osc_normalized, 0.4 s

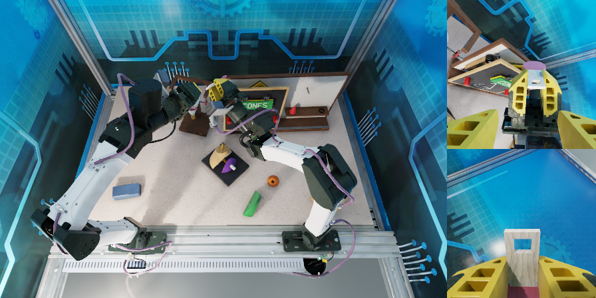R 401 23 385, 65 63 42, -3 -53 85, 21. L 334 87 410, 77 -54 -34, -1 -54 84, 49. Camera -158 -4 961, 50 0 -87, -1 -100 -1

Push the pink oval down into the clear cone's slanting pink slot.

[0.001, 0.001, 0.002, 0.000, 0.000, 0.000, 0.66, -0.001, 0.004, -0.003, 0.000, 0.000, 0.000, -0.03]
